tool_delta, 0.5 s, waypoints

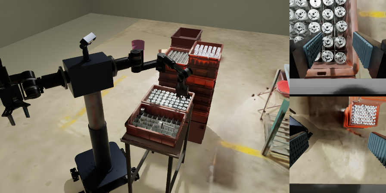R -688 801 925, 17 95 -27, -36 -19 -91, 84. L 333 1076 1536, 22 87 44, 92 -4 -39, 47. Base. Head 45 42. Camera 1279, 0 56 83, 100 0 0

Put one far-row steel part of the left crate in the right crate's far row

R500500500500500500500 L494500511500500499501 B500500500 E499500
